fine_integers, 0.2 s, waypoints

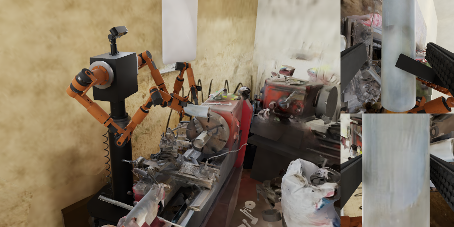R 517 -1 112, 46 71 -53, -4 -58 -82, 66. L 532 43 151, 39 -76 -53, -3 -58 81, 72. Camera 992 -1675 725, -32 88 -34, 94 34 0
51667,-103,11203,-21465,3181,-4992,6603,53228,4274,15146,21496,1871,4519,7188

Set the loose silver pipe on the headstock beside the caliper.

51791,-98,11437,-21423,3099,-5045,2464,53220,4255,15166,21491,1868,4518,7260
